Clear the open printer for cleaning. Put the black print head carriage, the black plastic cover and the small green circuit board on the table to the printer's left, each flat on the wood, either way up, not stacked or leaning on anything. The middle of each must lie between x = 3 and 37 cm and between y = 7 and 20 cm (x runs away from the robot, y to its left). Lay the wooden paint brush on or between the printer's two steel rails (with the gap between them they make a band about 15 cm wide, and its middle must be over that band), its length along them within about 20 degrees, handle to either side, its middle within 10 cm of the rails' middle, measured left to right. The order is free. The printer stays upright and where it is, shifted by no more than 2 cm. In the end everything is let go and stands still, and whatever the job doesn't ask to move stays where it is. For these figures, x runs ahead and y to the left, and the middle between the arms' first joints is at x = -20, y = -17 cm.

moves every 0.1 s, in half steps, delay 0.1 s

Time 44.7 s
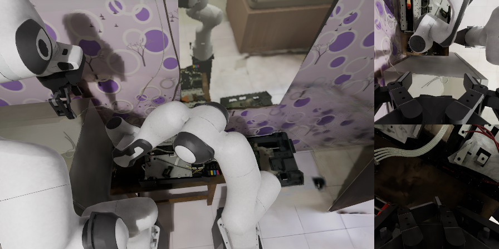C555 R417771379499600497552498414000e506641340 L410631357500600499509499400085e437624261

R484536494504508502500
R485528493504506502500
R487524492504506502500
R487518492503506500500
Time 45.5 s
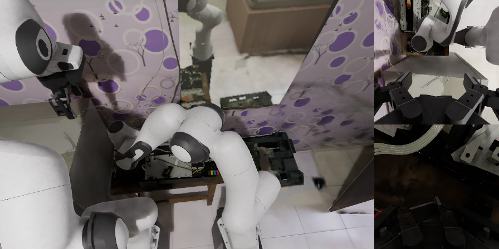C555 R417777379499600498550499414000e503644342 L410631357500600499509499400085e437624261

R488508494
R488508494
R491506494
R494504499
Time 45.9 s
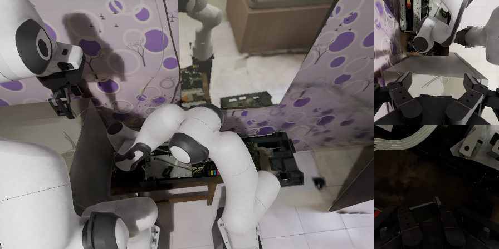C555 R415778378499600499549499413000e503645342 L410631357500600499509499400085e437624261

hold
R501498504
R502498503
hold
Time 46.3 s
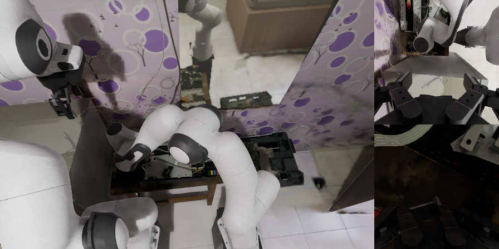C555 R415778378499600499549500413000e502645342 L410631357500600499509499400085e437624261

hold
hold
R505476497500500500540
R510454493500500500540
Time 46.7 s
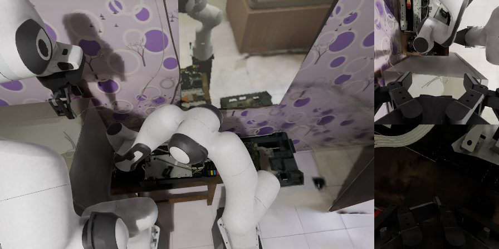C555 R415778378499600499549500413002e502645341 L410631357500600499509499400085e437624261

R516416491500500500540
R525384487500500500540
R559358473499500498537
R589346459496500498529
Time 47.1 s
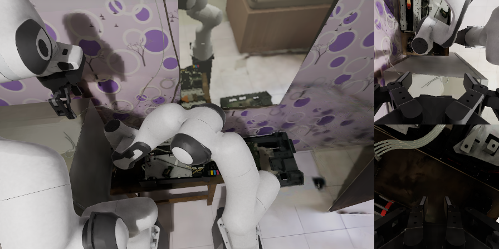C555 R414769379497600501548502413033e506641339 L410631357500600499509499400085e437624261

R632366444495476496520
R662392432497454495512
R687434425498432494500
R698464419499422496500
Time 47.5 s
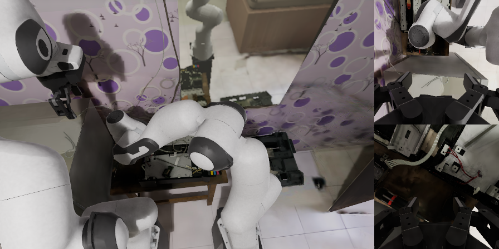C555 R425751375497600501558502419057e518629329 L410631357500600499509499400085e437624261

R698484419499418496500
R690494422502418499500
R665498435503430500500
R643502443504442502500
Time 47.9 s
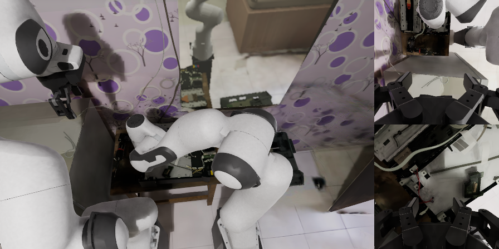C555 R449749366500600499585499447057e532621314 L410631357500600499509499400085e437624261

R609506457502462503500
R583510468502478503500
R553508478501488504500
R532504483500492503500
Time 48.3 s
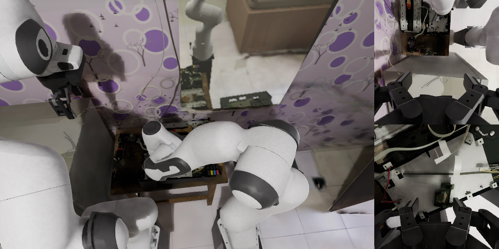C555 R464750361501600500593499464057e540619304 L410631357500600499509499400085e437624261

R520502486498494504500
R515498490498496504500
R514498488
R514498488
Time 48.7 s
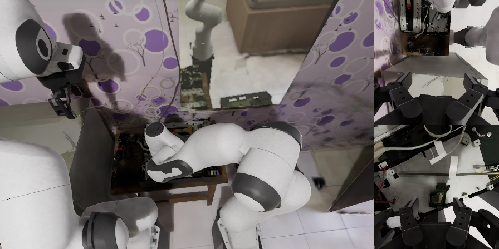C555 R465751360501600501594499465057e541619303 L410631357500600499509499400085e437624261

R512498489
R510498493
R505498497
hold
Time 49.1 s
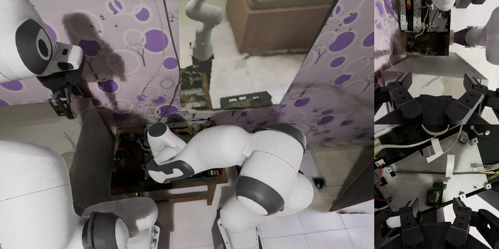C555 R467750359500600500594500466057e543618301 L410631357500600499509499400085e437624261

hold
hold
hold
hold
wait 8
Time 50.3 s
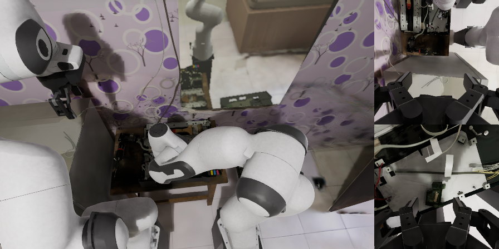C555 R467750359499600500594501466057e543618300 L410631357500600499509499400085e437624261

hold
hold
hold
hold
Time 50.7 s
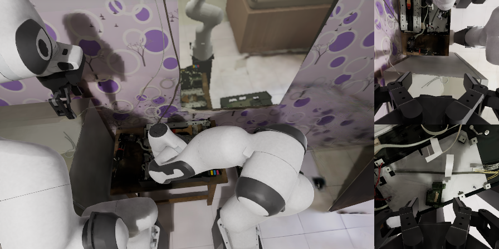C555 R467751359499600500594501466057e543618301 L410631357500600499509499400085e437624261

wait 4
R497518502
R492536503500502500500
R492550503
R494560502
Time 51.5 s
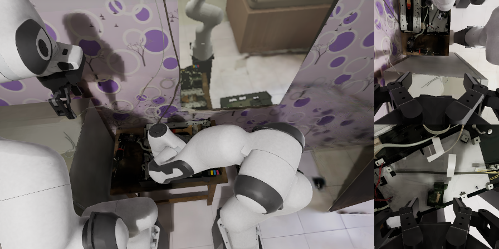C555 R466752359499600500594501466057e542619303 L410631357500600499509499400085e437624261

R500558500
R507552500
R507534500
R508518501
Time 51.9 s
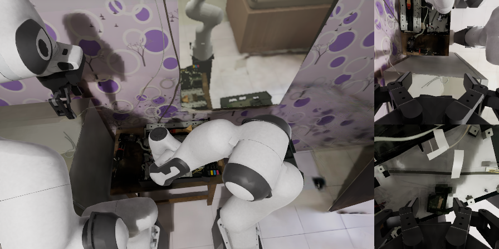C555 R465760359499600498594501467057e537619309 L410631357500600499509499400085e437624261

R507506500503504498500
R507500503506504498500
R507500503506504498500
R506500501
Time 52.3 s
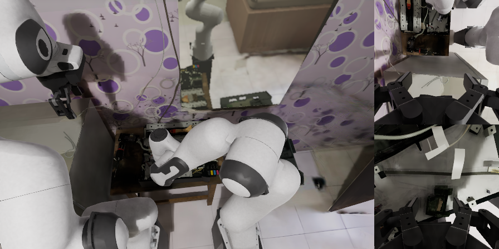C555 R465762359499600498594500466057e535620311 L410631357500600499509499400085e437624261

R507500500
R506500498
R506500498
R506498498
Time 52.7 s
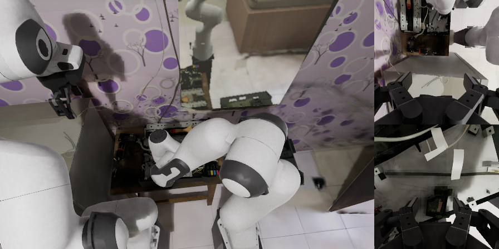C555 R466762359499600500594500465057e535620311 L410631357500600499509499400085e437624261

R504496499
R503496500
R501496502
hold
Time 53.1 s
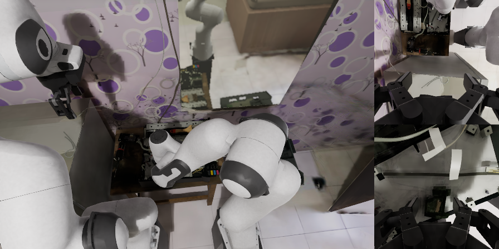C555 R466762359500600500594500465057e536620310 L410631357500600499509499400085e437624261

hold
hold
hold
hold
R500500500499498498460
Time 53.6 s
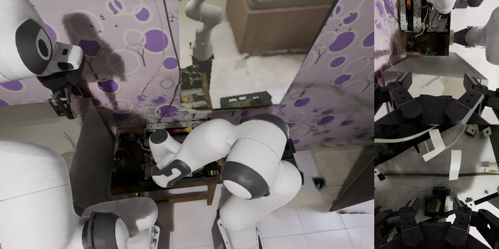C555 R466761359499600501594501465057e536620310 L410631357500600499509499400085e437624261

R500500500499498498460
R499500498499500498460
R499500498497500500460
R499500498497500500464
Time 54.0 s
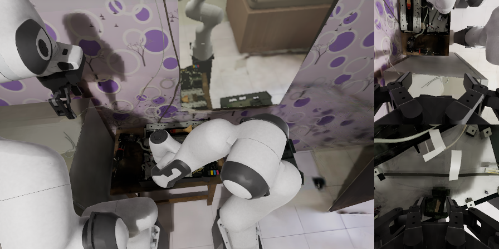C555 R466761359499600501594501465035e536620310 L410631357500600499509499400085e437624261

R500502497497500500466
R500502497497500500466
R499502498497500500466
hold
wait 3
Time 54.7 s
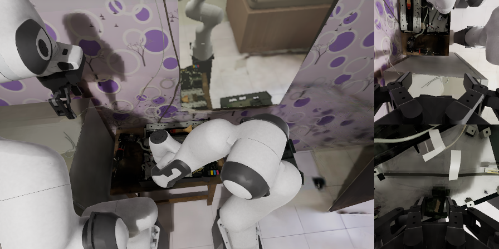C555 R466761359500600500594500465034e536619310 L410631357500600499509499400085e437624261

R502478496
R505458497500502500490
R490424502501510502490
R472394512504518502490
